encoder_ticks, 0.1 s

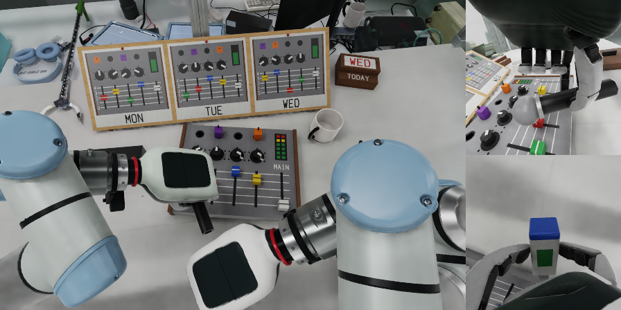R joints 18 -38 129 -254 -118 -160, 147 4 210, 0 0 -100, -26 97 0, 31, tips 26 106 205, 30 150 206, 11 102 144, -14 105 142, -31 108 141. L joints -31 -133 -123 56 114 133, 351 64 167, -2 0 -100, 26 -97 0, 29, tips -30 97 212, -32 141 212, -14 98 148, 10 103 143, 26 109 141. Camera 157 -4 779, 46 -5 -89, -12 -99 0
2251,1620,3517,-844,701,223,31,26,106,205,30,150,206,11,102,144,-14,105,142,-31,108,141,1695,540,654,2690,3347,3562,29,-30,97,212,-32,141,212,-14,98,148,10,103,143,26,109,141

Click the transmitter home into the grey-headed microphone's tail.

2245,1617,3517,-843,714,205,0,27,105,205,30,150,206,11,102,144,-14,105,142,-31,108,141,1693,539,655,2691,3349,3562,0,-30,97,212,-32,141,212,-15,98,148,10,103,143,26,109,141
